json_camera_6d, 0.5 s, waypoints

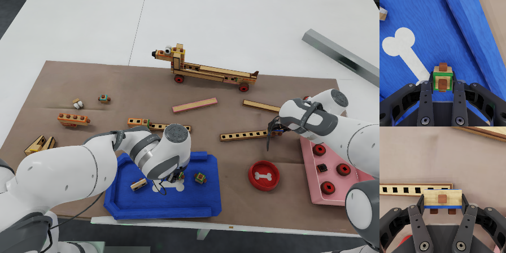R 383 17 1073, -27 30 91, 96 6 27, 64. L -46 195 989, -2 51 86, 49 -74 46, 32. Camera 975, 2 -51 -86
{"right": {"position": [0.383, 0.017, 1.073], "rotation": [-0.027, -0.950, 0.310, 0.961, 0.060, 0.270], "gripper": 0.064}, "left": {"position": [-0.046, 0.195, 0.989], "rotation": [-0.873, -0.429, 0.234, 0.488, -0.743, 0.459], "gripper": 0.032}}

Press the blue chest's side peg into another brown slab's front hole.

{"right": {"position": [0.380, 0.006, 1.075], "rotation": [-0.008, -0.959, 0.284, 0.961, 0.071, 0.268], "gripper": 0.025}, "left": {"position": [-0.048, 0.196, 0.986], "rotation": [-0.872, -0.428, 0.237, 0.489, -0.742, 0.459], "gripper": 0.000}}
